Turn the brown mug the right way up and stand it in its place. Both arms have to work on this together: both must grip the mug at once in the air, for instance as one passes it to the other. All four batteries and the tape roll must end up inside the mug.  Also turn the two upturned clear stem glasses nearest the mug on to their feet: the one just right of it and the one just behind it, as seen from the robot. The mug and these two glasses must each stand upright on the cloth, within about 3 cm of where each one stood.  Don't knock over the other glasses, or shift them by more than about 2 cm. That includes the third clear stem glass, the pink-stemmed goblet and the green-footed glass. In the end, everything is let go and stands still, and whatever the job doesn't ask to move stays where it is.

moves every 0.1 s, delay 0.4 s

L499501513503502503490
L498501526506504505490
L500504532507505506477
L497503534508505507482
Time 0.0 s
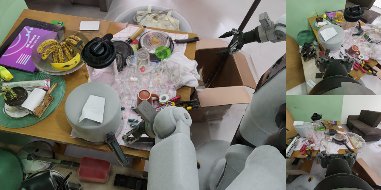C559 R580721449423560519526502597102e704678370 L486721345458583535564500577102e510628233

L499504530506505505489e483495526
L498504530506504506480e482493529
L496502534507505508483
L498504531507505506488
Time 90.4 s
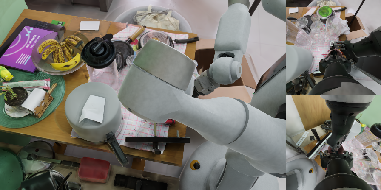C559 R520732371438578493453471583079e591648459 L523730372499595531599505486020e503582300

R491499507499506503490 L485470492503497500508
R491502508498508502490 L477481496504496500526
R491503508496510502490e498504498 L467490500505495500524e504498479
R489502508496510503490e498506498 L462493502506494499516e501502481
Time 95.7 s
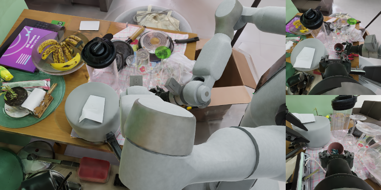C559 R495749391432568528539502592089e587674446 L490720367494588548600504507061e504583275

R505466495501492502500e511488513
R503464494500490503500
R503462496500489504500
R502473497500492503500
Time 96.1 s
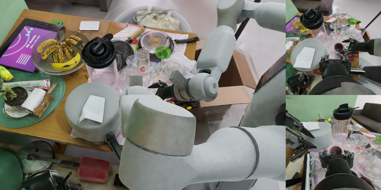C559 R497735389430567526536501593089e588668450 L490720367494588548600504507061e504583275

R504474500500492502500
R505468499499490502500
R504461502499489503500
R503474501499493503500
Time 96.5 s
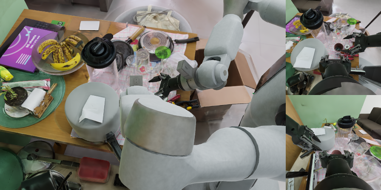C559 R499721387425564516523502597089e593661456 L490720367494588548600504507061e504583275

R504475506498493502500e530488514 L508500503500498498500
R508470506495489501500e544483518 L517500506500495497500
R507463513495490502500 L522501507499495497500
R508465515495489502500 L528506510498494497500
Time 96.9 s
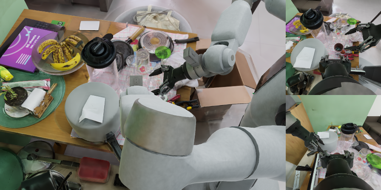C559 R500710386421562505509504600089e601653463 L490720367494588548600504507061e503583275

R508466516493489501500 L531510514498492496500
R507471519494492500500 L532511513499494496500
R506471519494492500495 L526515515500495497500
R508472520493490500495 L525519517499494497500
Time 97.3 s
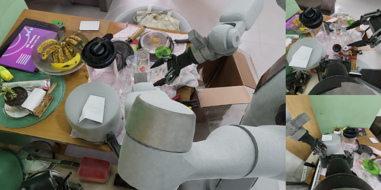C559 R503700387421561490495510599089e614647468 L494719370493588547599501513061e503583276

R505473524493492501500 L524520516499495497500
R505474524493493500500 L521521517500496497500e490522525
R507473522493491499500 L518524517499495497500
R505473523494492500500 L517523517499496498500
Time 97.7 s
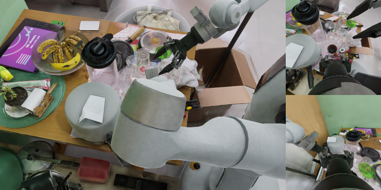C559 R508686391426558467476522595086e635637471 L506725376492589544597497525061e500587287

R505473524493492500500 L516523519500496498500
R508472522492490499500 L516525518500495498500
R505475523493493499500 L514523516500496498500
R503476521494494500495e500487500 L511518513
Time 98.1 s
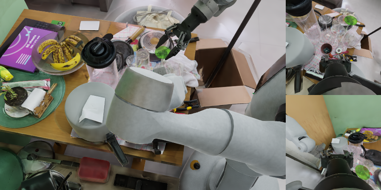C559 R511676398432554450463533587084e646633470 L514734383492590542594493532061e496595298

R505478517494493500495e498485500 L507514511500498499500
R504481518495494500500 L506511509e496519505
R503486514496495499500 L505508507500498500500e496518501
R500492508498497499500 L503505503
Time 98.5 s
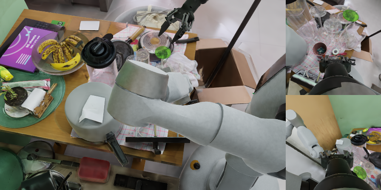C559 R515665404441549435451543576083e649631470 L521743390492591541592491537061e494604309

R500493506498498500500 L501502502
R502493505498497500500
R501493506498497500500e496487500
R500494505e496484500 Le497506494
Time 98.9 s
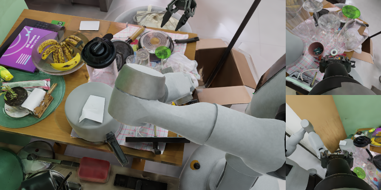C559 R518658409448544427445548568079e648627470 L523748393492591541591491539061e493610312

R501496505499499499500 Le497507493
R501495503499498499500
R500496503499498500500
R500496504499499500500
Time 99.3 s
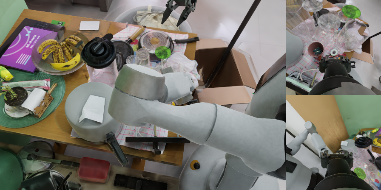C559 R518655411451542424442550564079e647624470 L523748393492591541591491540061e493611312

R500497503499499500500e498485499
R500498502e498485499
hold
hold
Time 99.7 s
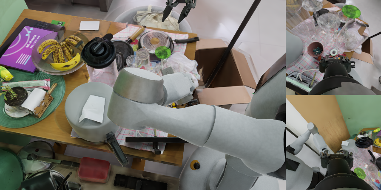C559 R519654411453541422441551562079e646622470 L523748393492591541591490540061e493612311

hold
hold
L500508503
L499516507
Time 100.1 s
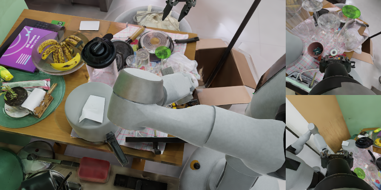C559 R519653412454540421440552561079e646618470 L523748393492591541591491540061e493613311

L499520509
L497518508
L498513506e499515503
L498510505e499514501
L499509505
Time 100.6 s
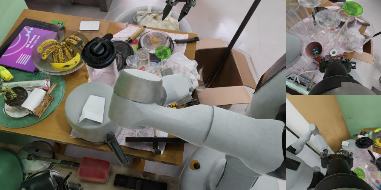C559 R519653412454540421440552561079e645618470 L523752395492591541591490540061e492616313

L498508504
L500506504
L500505503
L501505503
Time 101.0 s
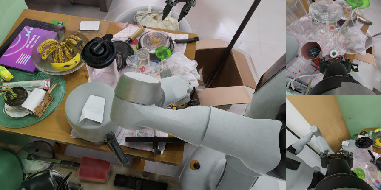C559 R519653412454540421440552561079e645618470 L522757397492591541591491540061e492621315

L500505502
L500505503
L500504502
L501502501499500500469
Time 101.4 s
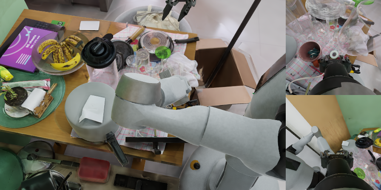C559 R519653412454540421440552561079e645618470 L522760398491591541591491540061e493624316

L500501500500500500469
L500500500500500500479
L500500500500500500480
L500500500500500500480
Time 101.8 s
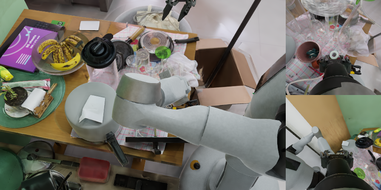C559 R519653412454540421440552561079e645618470 L522761399492591541591491540061e493625317

L500500500500500499480
hold
hold
hold
hold
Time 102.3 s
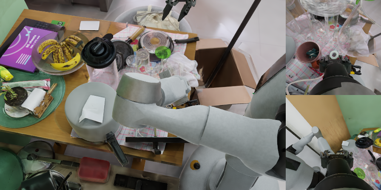C559 R519653412454540421440552561079e645618470 L522761399491591540591491540051e493625317

L500488498
L499475496
L499463490499500500490
L501459483
L499460474497501499490
L498463466495501499490
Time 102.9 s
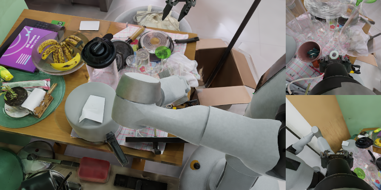C559 R519653412454540421440552561079e645618470 L522759398492591540591490540051e493622315

L481467477494501499490e501474468
L469472488493502498490e503479476
L460480506496500500490
L461488515498499501490
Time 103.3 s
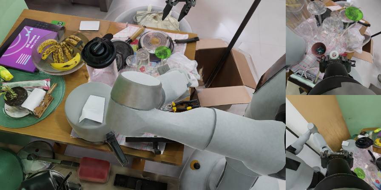C559 R519653412454540421440552561079e645618470 L520745391493593537591491541051e492611307

L468494514498500500490
L474503513
L481511511499500500490e504497522
L489515507e506496525
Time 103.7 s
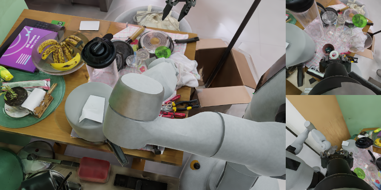C559 R519653412454540421440552561079e645618470 L508734385495596528591493540051e493602298

L489509506
L493508504
L499510503
L501510501e503499512
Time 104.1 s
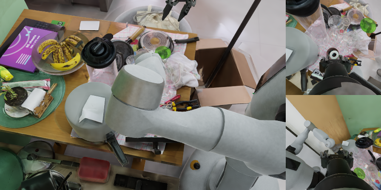C559 R519653412454540421440552561079e645618470 L500736389497597525592493540051e494602303

L500507502e504496512
L499505502
L498504502
L500505502
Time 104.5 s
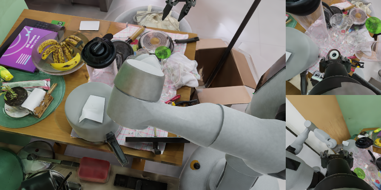C559 R519653412454540421440552561079e645618470 L498740390496597525591493540051e495602307

L501506502
L501505502
L500503501
hold
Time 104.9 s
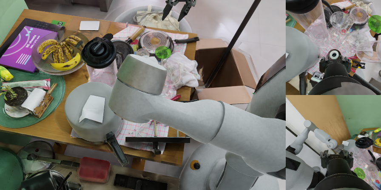C559 R519653412454540421440552561079e645618470 L498742390496597525591494540051e495602310

hold
hold
hold
L501500501500500500514
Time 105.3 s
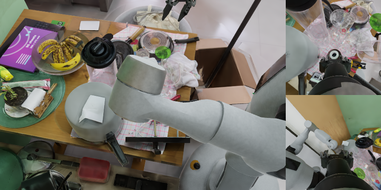C559 R519653412454540421440552561079e645618470 L498744391496597525591494540051e495603311

L501500501500500500506
hold
hold
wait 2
L500486499
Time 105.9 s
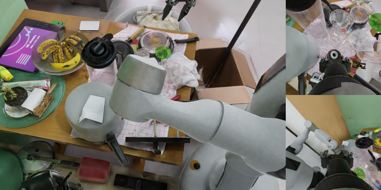C559 R519653412454540421440552561079e645618470 L498744391496597525591494540057e495603311

L501473497500501500500
L502471502507505501500
L505479504512509502500
L508488502513511501494e497495473
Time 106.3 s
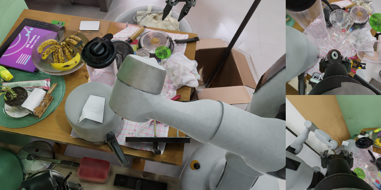C559 R519653412454540421440552561079e645618470 L498743391496597525591493540056e495602310

L509491504514511501494e497499476
L507493503514511501493
L508493503514511501500
L507493504514510501494
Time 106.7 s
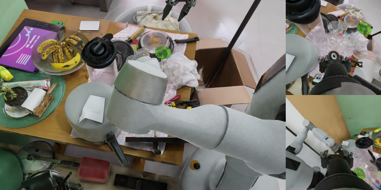C559 R519653412454540421440552561079e645618470 L498733392496593537595492531056e495598302

L508495503514510501500
L507495504514511501494
L506495504513511501500
L504494504514510502495
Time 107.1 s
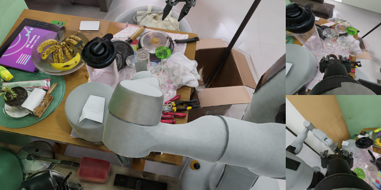C559 R519653412454540421440552561079e645618470 L501729395501583556599490512048e494599292

L503493504514510502500
L504495503513510501495
L502494505513510502500
L501496503511508501500
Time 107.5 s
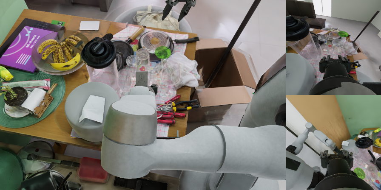C559 R519653412454540421440552561079e645618470 L504726398510569572599492494041e492604285

L500497503509506501500
L499498502505503501500
hold
hold
